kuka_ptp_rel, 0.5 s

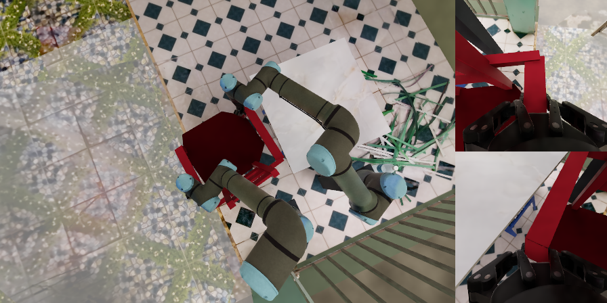R joints 115 -31 46 -87 -98 -8, 636 178 -1, -24 -25 -94, -58 81 -7, 46. L joints 119 -68 117 -126 -84 25, 314 590 -20, -25 -2 -97, -8 100 0, 49. Camera 349 422 1197, 9 -4 -99, -41 -91 0

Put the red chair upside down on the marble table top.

R: PTP_REL {A1 0.03, A2 0.07, A3 0.00, A4 -0.18, A5 -0.14, A6 0.16}
R: GRIP(5.5)
L: PTP_REL {A1 0.15, A2 0.23, A3 -0.46, A4 0.66, A5 -0.20, A6 0.26}
L: GRIP(70.0)
